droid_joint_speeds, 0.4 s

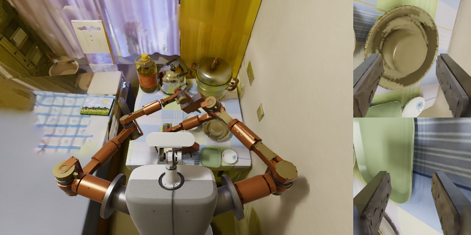R joints 21 105 -27 -63 100 98 -82, 304 -128 59, -4 -64 -77, 5 77 -64, 26. L joints -15 100 -32 -49 -65 66 -77, 561 -176 199, 10 -57 -82, 14 -81 58, 35. Camera -181 -37 1265, 54 3 -84, 1 -100 -2

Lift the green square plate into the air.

[-0.02, 0.00, 0.01, 0.00, -0.01, 0.01, 0.01, 0.70, -0.03, -0.04, 0.10, -0.02, -0.09, -0.05, -0.02, 0.59]
